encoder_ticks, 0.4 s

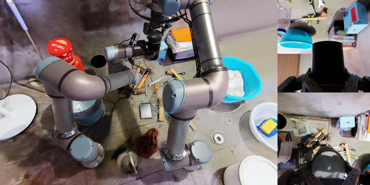R joints 100 -68 47 -69 -90 168, 592 -64 442, 0 -1 -100, 39 -92 1, 83. L joints 59 -67 108 -205 -122 9, 597 -71 352, 42 -88 -22, 91 42 1, 78. Camera -146 29 1061, 50 -1 -86, 2 -100 2
3186,1277,2580,1261,1021,3955,83,2717,1281,3272,-282,656,2155,78

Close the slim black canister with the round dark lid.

3186,1269,2603,1243,1021,3960,44,2717,1281,3272,-282,656,2155,37
